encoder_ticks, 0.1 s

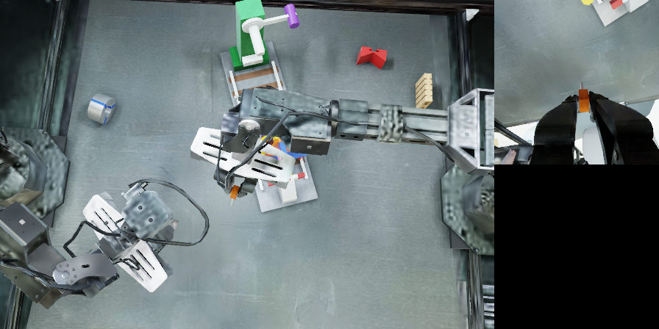R joints -4 24 -22 15 83 102, -32 30 172, -24 8 -97, -29 -96 0, 9. L joints -39 -7 21 44 77 -94, -89 133 200, 50 -44 -74, 71 70 5, 15. Camera -184 7 948, 25 1 -97, 5 -100 1
1999,2321,1797,2217,2997,3210,9,1609,1966,2292,2543,2919,973,15

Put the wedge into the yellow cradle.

1961,2328,1745,2184,3049,3114,0,1641,1889,2320,2490,2939,1085,16
